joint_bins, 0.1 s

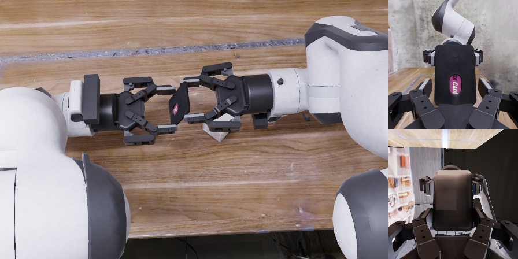R joints 14 29 -13 -121 93 83 -15, 522 23 225, -5 100 2, -100 -5 -2, 61. L joints -20 35 30 -121 -94 73 108, 522 59 190, 0 -100 1, -100 0 0, 71. Camera 157 35 1006, 36 -2 -93, -6 -100 0

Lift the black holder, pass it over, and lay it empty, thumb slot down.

128 128 128 128 128 128 128 151 130 129 128 129 128 126 128 229
